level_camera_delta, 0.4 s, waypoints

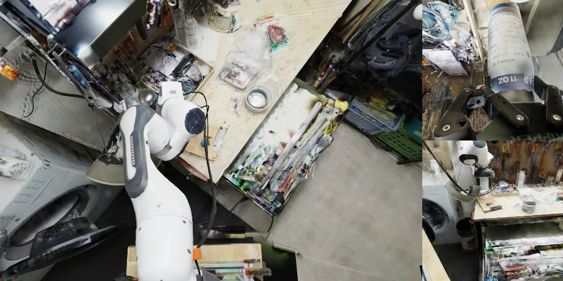R -224 832 343, -54 71 45, -64 0 -77, 69. Camera 1013, 0 97 23, 100 0 0

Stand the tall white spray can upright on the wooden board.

R504498510500500500460
